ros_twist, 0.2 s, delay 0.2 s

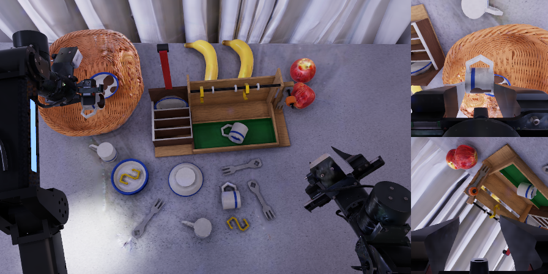R 349 -264 193, 89 10 -45, -36 75 -55, 54. L 570 270 145, 29 -24 -92, 16 97 -21, 44. Camera 156 18 804, 40 -5 -92, -9 -100 1

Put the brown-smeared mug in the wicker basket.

right_twist: {linear: {x: 0.002, y: 0.003, z: -0.005}, angular: {x: 0.00, y: 0.01, z: 0.02}}
right_gripper: {position: 0.055}
left_twist: {linear: {x: 0.003, y: 0.028, z: -0.155}, angular: {x: 0.12, y: 0.00, z: -0.05}}
left_gripper: {position: 0.000}
